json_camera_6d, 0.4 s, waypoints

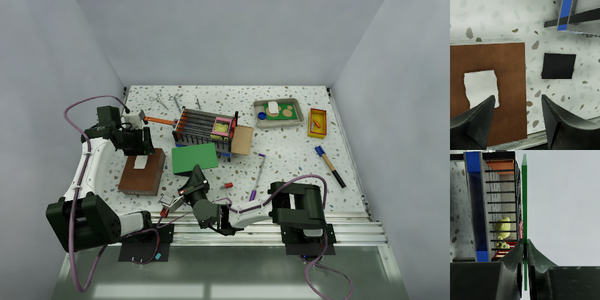R -101 65 736, -44 -77 46, 2 -52 -85, 4. L -304 6 814, 22 1 97, 97 -3 -22, 54. Camera 860, 0 -49 -87
{"right": {"position": [-0.101, 0.065, 0.736], "rotation": [-0.899, 0.365, -0.241, 0.018, -0.519, -0.855], "gripper": 0.004}, "left": {"position": [-0.304, 0.006, 0.814], "rotation": [-0.029, -0.999, 0.017, 0.974, -0.032, -0.223], "gripper": 0.054}}

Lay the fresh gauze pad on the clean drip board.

{"right": {"position": [-0.110, 0.087, 0.774], "rotation": [-0.977, 0.175, -0.124, 0.015, -0.521, -0.853], "gripper": 0.000}, "left": {"position": [-0.351, 0.031, 0.835], "rotation": [0.059, -0.998, 0.026, 0.998, 0.058, -0.028], "gripper": 0.055}}
